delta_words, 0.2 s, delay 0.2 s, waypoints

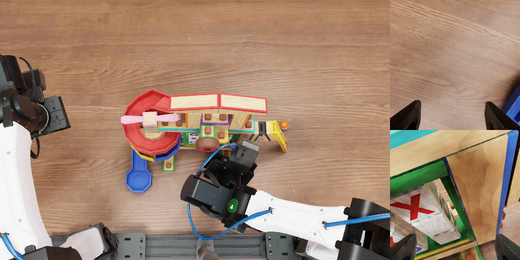R 102 796 208, 13 51 85, 93 23 -28, 65. L -306 689 243, -9 95 29, 95 -1 32, 52. Camera 910, 2 95 31, 100 -2 0

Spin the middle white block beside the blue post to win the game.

R right 1 away 2 tipaway 0 open 1 L right 0 cw 1 open 1
